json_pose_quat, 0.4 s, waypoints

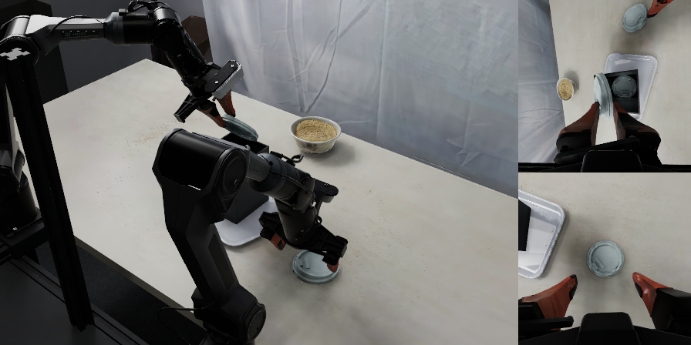R 247 -267 70, 36 5 -93, 13 -99 -1, 99. L 334 5 222, 36 -28 -89, -91 9 -40, 19. Camera -454 -725 834, 63 52 -57, 63 -78 -1
{"right": {"position": [0.247, -0.267, 0.070], "rotation": [0.015, -0.981, -0.062, -0.184], "gripper": 0.099}, "left": {"position": [0.334, 0.005, 0.222], "rotation": [0.049, -0.634, 0.737, -0.229], "gripper": 0.019}}

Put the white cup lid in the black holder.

{"right": {"position": [0.267, -0.265, 0.037], "rotation": [0.015, -0.981, -0.060, -0.185], "gripper": 0.100}, "left": {"position": [0.336, 0.002, 0.182], "rotation": [0.084, -0.635, 0.748, -0.176], "gripper": 0.017}}
